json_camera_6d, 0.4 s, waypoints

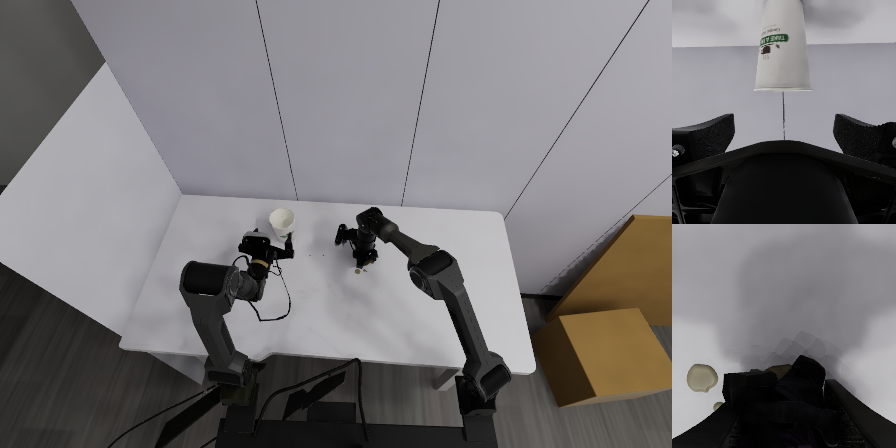R 87 101 1203, -4 51 86, 24 -83 50, 38. L -194 33 1102, 14 -63 76, -99 -11 10, 99. Camera 1077, -2 -57 -82
{"right": {"position": [0.087, 0.101, 1.203], "rotation": [-0.971, -0.224, 0.087, 0.237, -0.833, 0.500], "gripper": 0.038}, "left": {"position": [-0.194, 0.033, 1.102], "rotation": [-0.023, 0.768, 0.641, -0.989, -0.110, 0.095], "gripper": 0.099}}

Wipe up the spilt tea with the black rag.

{"right": {"position": [0.087, 0.111, 1.218], "rotation": [-0.969, -0.221, 0.114, 0.248, -0.821, 0.515], "gripper": 0.034}, "left": {"position": [-0.193, 0.033, 1.101], "rotation": [-0.018, 0.770, 0.638, -0.990, -0.102, 0.095], "gripper": 0.100}}
